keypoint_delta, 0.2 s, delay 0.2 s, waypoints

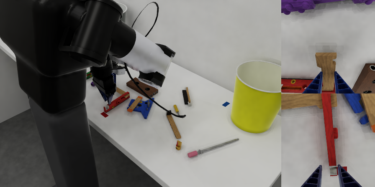R -149 772 928, 9 99 13, 66 4 -75, 26. L -139 785 1061, 26 93 -24, 68 0 74, 21. Camera 822, -1 62 78, 100 1 0

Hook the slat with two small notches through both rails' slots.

R539466543491490529432506496 L499501499490500491507500510
